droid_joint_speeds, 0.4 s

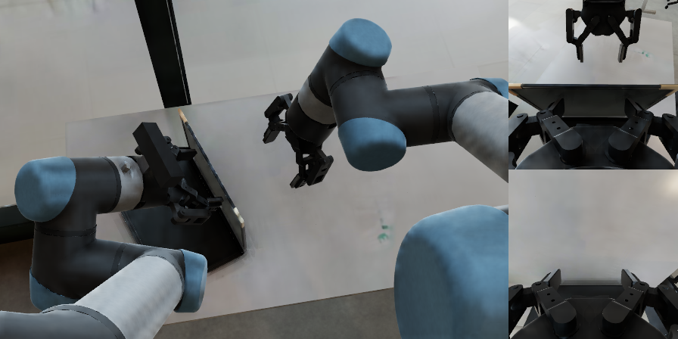R joints -183 -70 116 -127 -69 68, 497 -56 87, -12 36 -93, -95 -30 0, 85. L joints -199 -70 135 -185 -125 43, 472 78 134, 21 -67 -71, -95 -30 0, 85. Camera 100 70 1029, 38 -8 -92, -19 -98 0

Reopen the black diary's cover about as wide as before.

[-0.09, -0.06, -0.03, 0.13, -0.01, -0.10, 0.00, -0.10, 0.09, -0.06, -0.09, 0.05, -0.10, 0.00]
